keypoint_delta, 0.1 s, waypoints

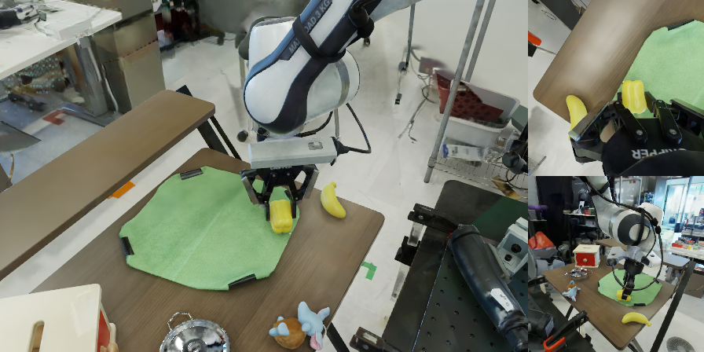R 31 586 593, 4 98 -21, -99 1 -14, 46. Camera 620, 0 64 77, 100 0 0

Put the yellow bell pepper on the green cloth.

R500496500508501501490500499
